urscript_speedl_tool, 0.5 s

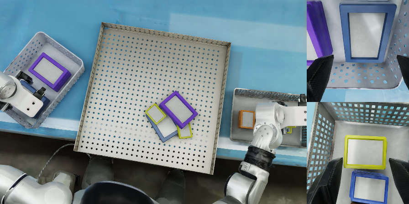R 369 906 131, 55 83 8, 1 9 -100, 57. L -371 885 192, -11 99 9, -60 0 -80, 78. Camera 966, 0 98 19, 100 0 0

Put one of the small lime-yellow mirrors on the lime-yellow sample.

speedl(in_tool([0.002, 0.015, 0.011, -0.07, -0.05, 0.09]), a=5) # right
rq_move(141) # right
speedl(in_tool([0.000, 0.000, 0.000, 0.00, 0.00, 0.00]), a=5) # left
rq_move(21) # left
